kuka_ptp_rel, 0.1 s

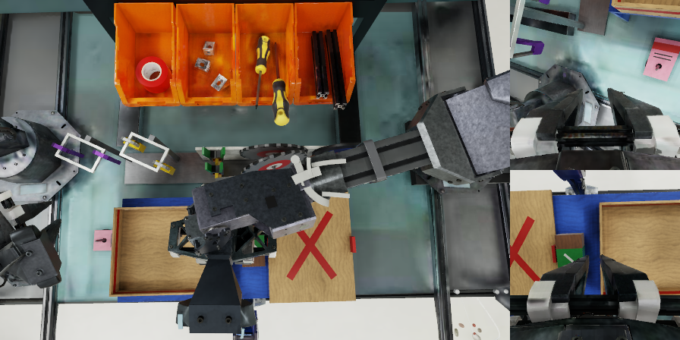R joints 15 35 -35 18 86 -74, -201 31 172, -31 -2 -95, 2 100 -2, 16. L joints -69 -13 41 18 88 -83, -134 351 144, 51 -14 -85, -86 -19 -48, 32. Camera -147 -6 682, 16 -2 -99, -2 -100 2

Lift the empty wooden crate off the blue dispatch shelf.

R: PTP_REL {A1 -0.04, A2 0.05, A3 0.90, A4 0.13, A5 -0.77, A6 -0.13}
R: GRIP(17.0)
L: PTP_REL {A1 1.29, A2 -1.76, A3 -1.01, A4 -1.79, A5 -1.49, A6 8.81}
L: GRIP(33.8)
